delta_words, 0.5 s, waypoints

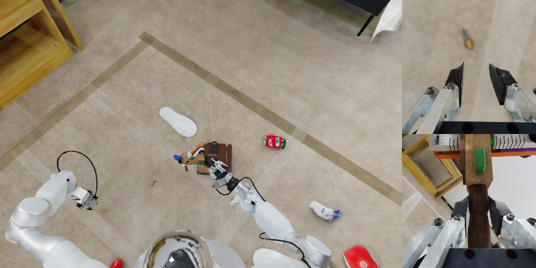R 38 1171 431, -73 -29 62, 53 -81 25, 24. L -533 1458 262, 15 97 -16, -47 -7 -88, 32. Camera 1531, 2 90 43, 100 -2 0

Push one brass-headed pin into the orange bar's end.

R right 0 close 24 L right 16 down 15 near 7 tipaway 2 ccw 21 tipright 9 open 1
